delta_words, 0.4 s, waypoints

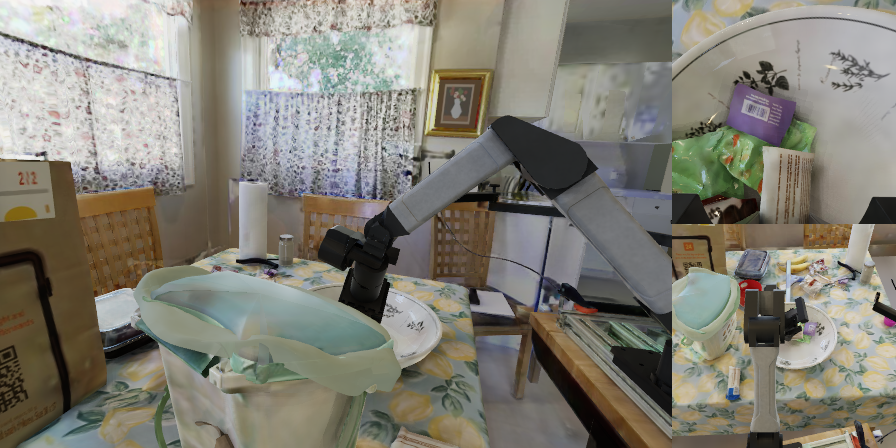R 57 358 612, -2 81 58, 96 18 -22, 39. Camera 405, 1 22 98, 100 -5 0

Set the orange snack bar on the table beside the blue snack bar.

R left 4 up 39 away 2 tipaway 1 close 2
